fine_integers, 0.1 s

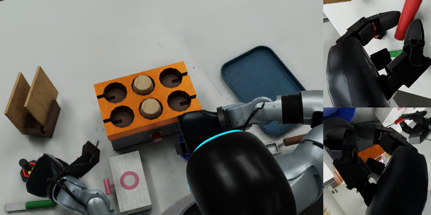R 209 -58 73, 40 3 -92, -14 99 -3, 2, tips 14 83 127, 15 87 126, -36 41 63. L 259 233 37, 12 -26 -96, -89 -46 2, 16, tips 5 -77 128, 5 -96 128, -41 -45 60. Camera -69 135 950, 40 -17 -90, -39 -92 0
20943,-5824,7309,-2056,27223,19,151,1375,8323,12678,1484,8735,12632,-3580,4076,6260,25875,23286,3710,25292,-15307,3546,1620,499,-7681,12773,514,-9629,12831,-4051,-4454,5982

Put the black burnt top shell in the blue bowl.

20237,-6589,3207,-2699,27379,-467,0,1374,8319,12680,1475,8775,12652,-3580,4077,6258,25672,23178,1186,25291,-15403,3386,0,500,-7687,12769,509,-9647,12838,-4051,-4454,5980
